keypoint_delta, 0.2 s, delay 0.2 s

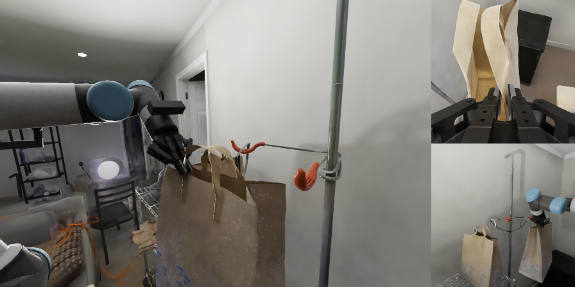R -82 120 399, 51 71 -49, -70 1 -71, 8. Camera 554, -1 16 99, 100 3 0

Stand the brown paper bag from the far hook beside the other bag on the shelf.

R419499599488500487498499500
